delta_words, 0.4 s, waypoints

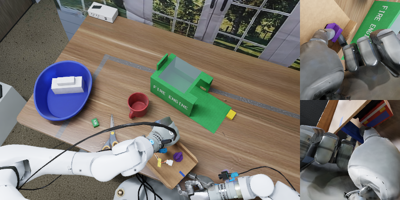R 112 991 188, -69 13 71, 72 -3 70, 8, tips -50 -153 229, -49 -168 230, -23 -142 136, -2 -144 133, 17 -151 126. L 45 913 307, -31 89 33, 62 -7 78, 6, tips -73 155 214, -73 170 216, -45 148 126, -24 150 123, -4 157 116. Camera 1034, 0 89 46, 100 0 0

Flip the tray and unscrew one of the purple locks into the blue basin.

R right 1 tipaway 0 close 8t500500500i500500500 L right 1 up 25 away 2 tipaway 1 cw 1 close 6t500500500i500500500l500500500
